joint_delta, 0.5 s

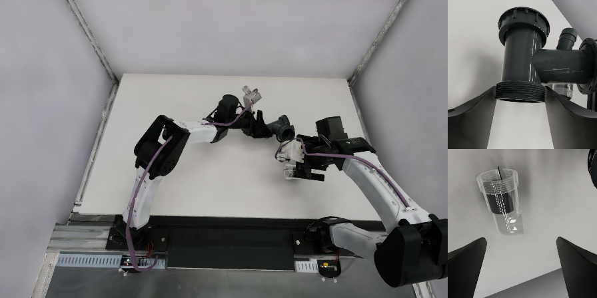R joints 9 67 49 -50 -10 -75, 249 -268 115, 34 23 -91, 94 -9 32, 86. L joints -37 131 84 26 38 -27, 395 -132 89, 22 -94 -27, -71 -35 61, 57. Camera -120 20 846, 49 1 -87, 2 -100 0

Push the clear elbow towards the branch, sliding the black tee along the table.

R490497482468511443501 L433725892291502661460
